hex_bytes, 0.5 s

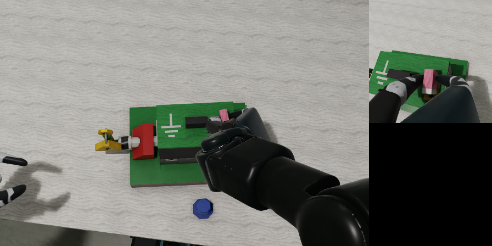R 71 836 307, -34 78 53, 94 23 26, 14, tips -7 76 198, 0 109 196, -12 80 139, -35 88 135, -57 99 133. L -264 784 186, 97 18 15, -22 55 80, 54, tips -17 69 178, -8 174 173, 5 111 123, 28 117 119, 51 127 115. Camera 1006, 0 94 33, 100 0 0

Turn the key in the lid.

8237FA7F59DA756566FFF800800800800800800800800800800800800800800800800800800800800800600800800800800800800800800800800800800800800800
